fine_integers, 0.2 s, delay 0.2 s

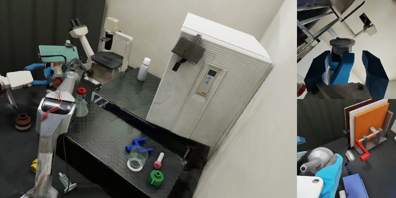R 457 136 233, 36 76 -54, 87 -48 -9, 43. L 429 151 236, 96 -29 7, 19 77 61, 67. Camera -253 -536 786, 83 21 -51, 40 -87 29
45683,13583,23304,-20559,-11510,-10539,4339,42863,15144,23618,6882,13470,2927,6681

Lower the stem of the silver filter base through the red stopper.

45610,13764,24330,-20414,-11466,-10726,0,42852,15027,23585,6962,13383,2914,6676
